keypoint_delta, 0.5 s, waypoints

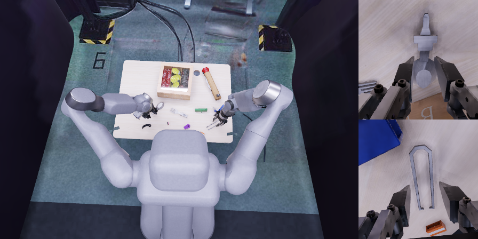R 246 1352 402, -23 96 -13, 50 0 -87, 39. L -157 1349 503, 16 96 23, -76 -3 65, 26. Camera 1374, 0 95 30, 100 0 0

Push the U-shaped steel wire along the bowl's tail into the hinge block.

R498509499502501496498501504 L502512502502500498495499504
